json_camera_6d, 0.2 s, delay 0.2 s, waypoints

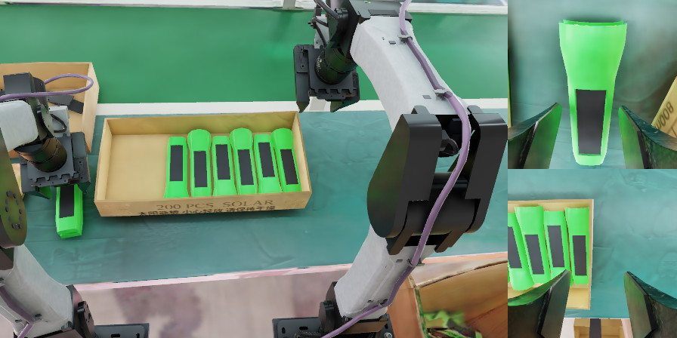R 119 -122 742, -13 13 98, 99 -2 13, 57. L -366 39 765, -16 29 94, 96 -15 22, 60. Camera 718, 9 -56 -82
{"right": {"position": [0.119, -0.122, 0.742], "rotation": [-0.039, -0.992, 0.123, 0.991, -0.022, 0.130], "gripper": 0.057}, "left": {"position": [-0.366, 0.039, 0.765], "rotation": [-0.206, -0.944, 0.258, 0.965, -0.151, 0.215], "gripper": 0.060}}

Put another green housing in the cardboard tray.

{"right": {"position": [0.119, -0.122, 0.742], "rotation": [-0.043, -0.990, 0.136, 0.991, -0.026, 0.129], "gripper": 0.058}, "left": {"position": [-0.367, 0.035, 0.766], "rotation": [-0.200, -0.951, 0.235, 0.964, -0.149, 0.220], "gripper": 0.060}}
